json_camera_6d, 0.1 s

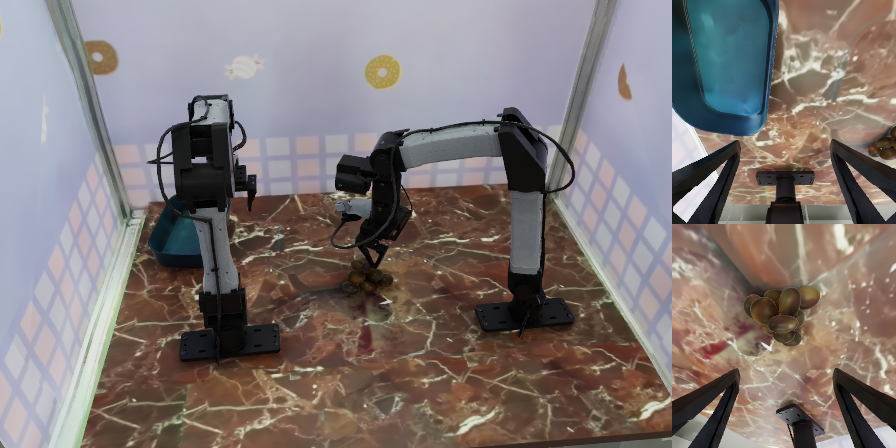R 102 53 1243, 1 78 63, 47 -56 68, 97. L -247 -39 1305, 0 79 62, 99 -7 9, 97. Camera 944, 0 -77 -63
{"right": {"position": [0.102, 0.053, 1.243], "rotation": [-0.881, -0.290, 0.373, 0.473, -0.559, 0.681], "gripper": 0.097}, "left": {"position": [-0.247, -0.039, 1.305], "rotation": [-0.114, -0.612, 0.783, 0.994, -0.069, 0.090], "gripper": 0.097}}

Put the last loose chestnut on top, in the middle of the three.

{"right": {"position": [0.125, 0.048, 1.230], "rotation": [-0.881, -0.293, 0.371, 0.473, -0.559, 0.681], "gripper": 0.098}, "left": {"position": [-0.247, -0.039, 1.305], "rotation": [-0.114, -0.612, 0.783, 0.994, -0.069, 0.090], "gripper": 0.098}}
